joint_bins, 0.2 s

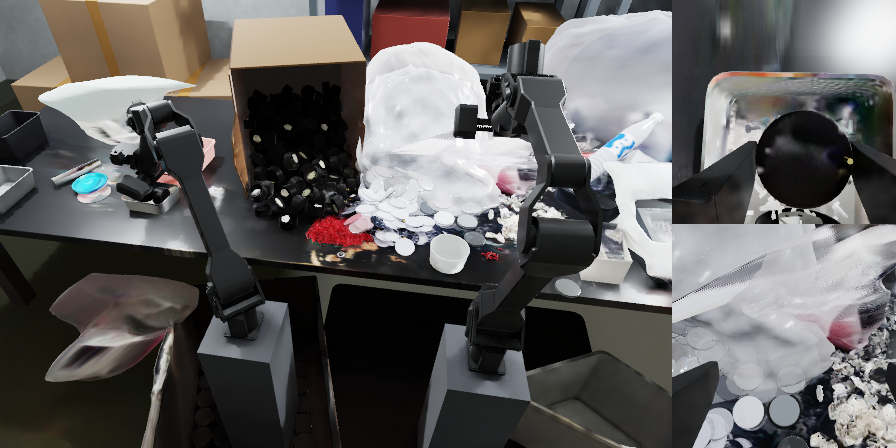R joints 1 70 74 -44 1 0, 354 -228 271, 75 -1 -66, 0 -100 2, 86. L joints 42 129 102 -45 -17 -43, 341 603 39, 3 42 -91, 100 -3 1, 43. Camera -485 -30 714, 75 12 -65, 16 -99 0

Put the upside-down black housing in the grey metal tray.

128 128 128 128 128 128 255 128 127 126 130 128 128 108
